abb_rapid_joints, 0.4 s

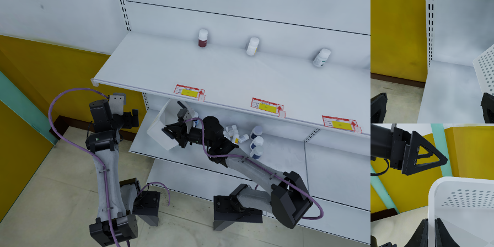R joints 43 64 38 20 -31 11, 209 87 298, 27 96 -9, 93 -28 -25, 5. L joints 18 48 59 -44 16 9, 271 265 311, 85 -2 -52, -2 -100 2, 90. Camera -196 -5 964, 54 3 -84, 6 -100 0
T_ROB_R: MoveAbsJ [43.1,64.2,38.5,19.6,-30.9,11.4], vmax, fine, tool0;
T_ROB_R: g_MoveTo 5.5;
T_ROB_L: MoveAbsJ [17.6,48.0,59.0,-43.9,16.4,9.1], vmax, fine, tool0;
T_ROB_L: g_MoveTo 89.6;

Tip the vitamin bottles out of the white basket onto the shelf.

T_ROB_R: MoveAbsJ [48.0,73.3,44.7,9.3,-26.2,-7.8], vmax, fine, tool0;
T_ROB_R: g_MoveTo 0.0;
